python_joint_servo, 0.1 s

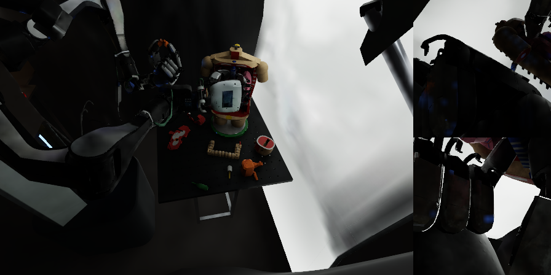R joints -18 -79 60 74 76 -54, 559 -10 252, 48 73 49, -84 54 3, 14, tips 52 98 72, 53 59 76, 28 80 14, 41 79 -2, 54 79 -14. L joints 61 -68 51 164 91 90, 363 159 293, 37 42 83, 80 -60 -5, 31, tips 39 -102 74, 39 -44 76, 23 -73 15, 37 -72 0, 52 -72 -12. Camera 352 -564 630, 14 64 -76, 97 -23 -2
right.servo_j([-0.308, -1.387, 1.053, 1.289, 1.329, -0.944])
right.gripper.move(0.014)
right.move_thumb(0.052, 0.098, 0.072)
right.move_index(0.053, 0.059, 0.076)
right.move_middle(0.028, 0.080, 0.014)
right.move_ring(0.041, 0.079, -0.002)
right.move_little(0.054, 0.079, -0.014)
left.servo_j([1.061, -1.189, 0.883, 2.855, 1.587, 1.568])
left.gripper.move(0.031)
left.move_thumb(0.039, -0.102, 0.074)
left.move_index(0.039, -0.044, 0.076)
left.move_middle(0.023, -0.073, 0.015)
left.move_ring(0.037, -0.072, 0.000)
left.move_little(0.052, -0.072, -0.012)

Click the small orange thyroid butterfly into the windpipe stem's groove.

right.servo_j([-0.304, -1.382, 1.047, 1.284, 1.326, -0.941])
right.gripper.move(0.000)
left.gripper.move(0.015)
left.move_little(0.053, -0.072, -0.012)
